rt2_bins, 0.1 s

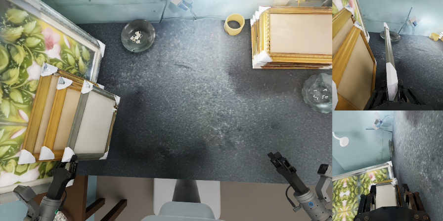R 231 -320 163, 83 55 -11, -12 -3 -99, 50. L 210 416 250, 94 -19 -29, -13 -97 22, 20. Camera 298 4 880, 13 11 -99, 2 -99 -11

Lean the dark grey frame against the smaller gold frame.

0 128 128 128 128 128 128 77 127 137 120 130 125 130 255
